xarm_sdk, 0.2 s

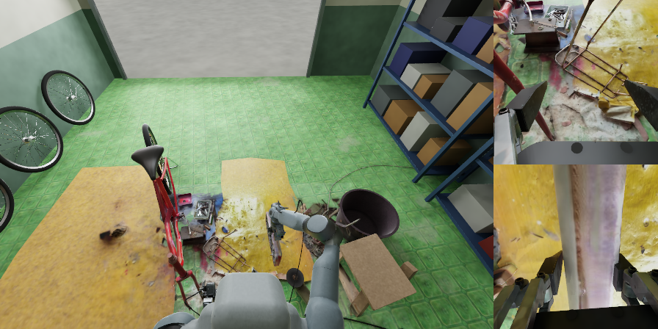R 555 -174 192, 1 -2 -100, -13 99 -2, 48. L 279 192 265, 82 7 -57, 9 -100 0, 89. Camera -42 2 1548, 67 0 -74, -1 -100 -1
right.set_servo_cartesian([555.4, -173.8, 191.8, -179.0, 0.7, -172.8])
right.set_gripper_position(400)
left.set_servo_cartesian([279.4, 191.8, 264.8, -179.6, -54.9, 4.7])
left.set_gripper_position(747)

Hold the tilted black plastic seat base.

right.set_servo_cartesian([566.4, -179.3, 186.7, -174.7, 1.4, -159.1])
right.set_gripper_position(47)
left.set_servo_cartesian([279.1, 190.2, 265.7, -180.0, -54.8, 5.0])
left.set_gripper_position(753)
